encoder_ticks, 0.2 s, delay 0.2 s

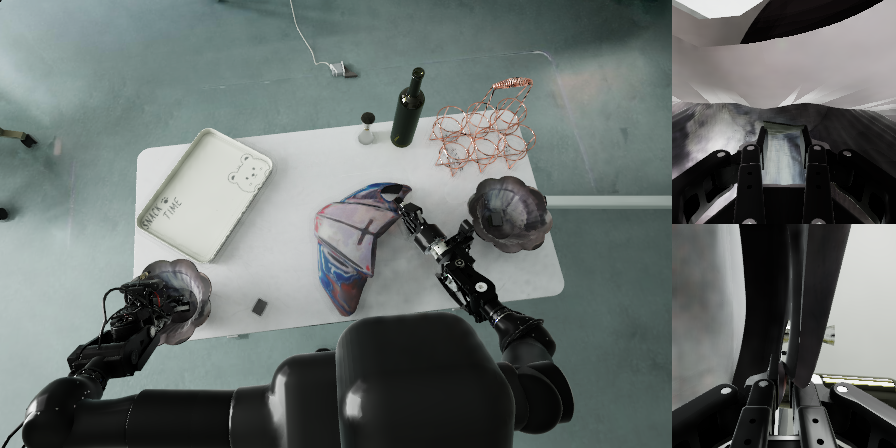R joints 17 -10 47 56 -54 6 22, 479 -148 66, 86 46 -20, 19 6 98, 10. L joints -19 73 -18 -88 84 -13 2, 264 484 32, 40 0 -92, 0 100 0, 33. Camera 74 49 1166, 31 -1 -95, -8 -100 -1
2246,1934,2580,2680,1430,2119,2295,10,1833,2881,1839,1048,3008,1902,2070,33

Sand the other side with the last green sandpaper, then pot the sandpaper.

2242,1932,2576,2678,1430,2121,2286,0,1834,2881,1837,1047,3010,1908,2069,0
